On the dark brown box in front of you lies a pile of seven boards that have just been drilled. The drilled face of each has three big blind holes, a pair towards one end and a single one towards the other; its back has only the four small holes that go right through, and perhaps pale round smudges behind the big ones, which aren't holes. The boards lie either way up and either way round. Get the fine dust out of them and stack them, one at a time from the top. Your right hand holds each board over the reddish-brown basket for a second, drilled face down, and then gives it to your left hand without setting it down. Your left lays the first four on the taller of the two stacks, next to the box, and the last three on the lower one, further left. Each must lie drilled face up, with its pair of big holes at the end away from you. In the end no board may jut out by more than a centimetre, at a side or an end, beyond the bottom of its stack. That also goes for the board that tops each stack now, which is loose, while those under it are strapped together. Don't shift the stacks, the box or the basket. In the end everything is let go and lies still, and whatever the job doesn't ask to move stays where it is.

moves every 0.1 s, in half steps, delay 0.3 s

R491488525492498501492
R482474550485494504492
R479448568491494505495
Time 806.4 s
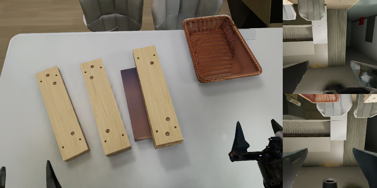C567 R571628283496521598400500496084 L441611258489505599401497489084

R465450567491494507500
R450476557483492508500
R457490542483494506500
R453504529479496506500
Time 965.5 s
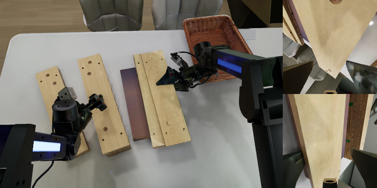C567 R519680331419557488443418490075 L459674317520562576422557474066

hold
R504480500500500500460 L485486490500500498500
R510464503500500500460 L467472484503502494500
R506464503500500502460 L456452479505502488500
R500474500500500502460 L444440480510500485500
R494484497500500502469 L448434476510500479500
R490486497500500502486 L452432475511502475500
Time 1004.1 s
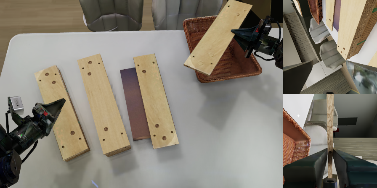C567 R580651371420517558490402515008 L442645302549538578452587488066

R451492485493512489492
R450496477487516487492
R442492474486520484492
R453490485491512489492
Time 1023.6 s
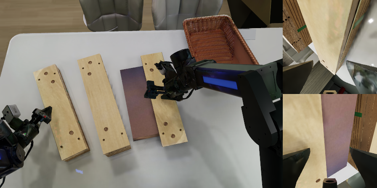C567 R513678320444583504418445487075 L414683309518557580430564470066

R550484483500498520500 L504520500491496509500
R544494483499498526500 L506516497491496505500
R539504474497496532500 L506512497494496501500
R537508476495498528500 L508512497494496499500
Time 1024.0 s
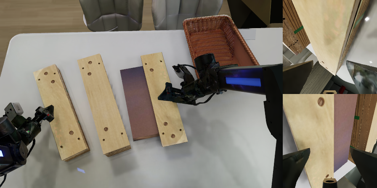C567 R524676317433574503426433489075 L415684311515560579426560469066

R512520483496498520500 L508510497494496499500
R483522488498496518500 L506510497494496501500
R477526489498496516500 L504510496494496501500
R484514496499498512500 L502510496494496501500
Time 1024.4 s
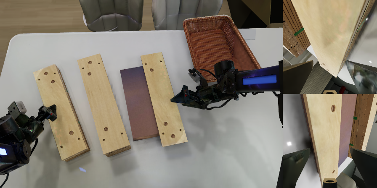C567 R532678314423563503437423490075 L416684311515560578425559469066

R482504498499498508500 L500508496494494499500
R478500496 L500508496494494499500
R477500493 L502508496496496500500
R479502492 L503506494
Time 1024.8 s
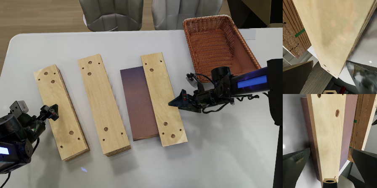C567 R529683313419558501442419490075 L417684312515561578425558469066

R481504492 L502504496
R481504492 L504504496
R483502492 L504504496
R489500493 L502506496
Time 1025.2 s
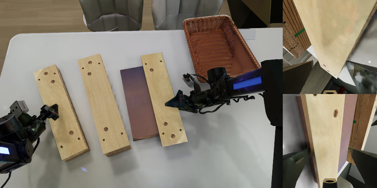C567 R526683313418557501443419489075 L417684312514561578425558468066

R495498493 L500506496
R497498494 L500506496
R497498494 L500504496
R496498496 L500504496
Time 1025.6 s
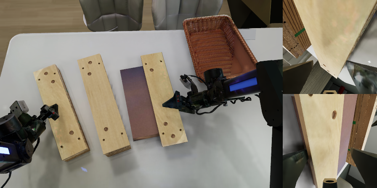C567 R524684312418557501443418489075 L417684312514561578426558467066

R496498496 L500504496
R496498496 L502504496
R496498496 L502504496
hold
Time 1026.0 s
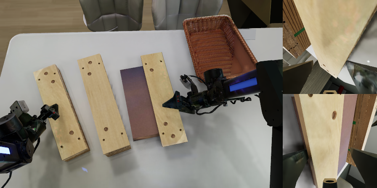C567 R524684312418557501443418489075 L417684312513561578426558467066

hold
hold
hold
R506480501500500500460 L491486493
